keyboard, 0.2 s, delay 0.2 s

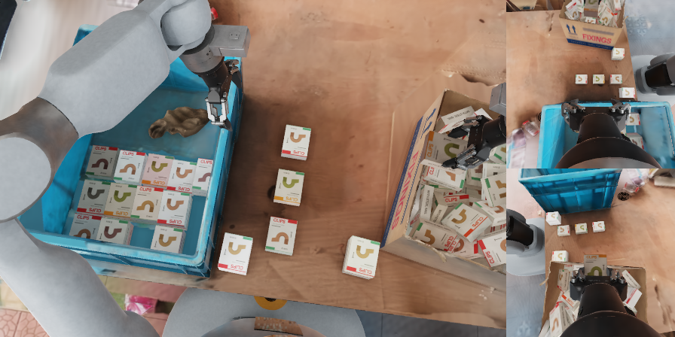R 413 904 368, -31 94 10, 31 0 95, 63. L -36 849 442, 25 97 -5, -18 -1 -98, 101. Camera 1177, 0 94 34, 100 0 0

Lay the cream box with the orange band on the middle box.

R> a11 f1 w1 x41
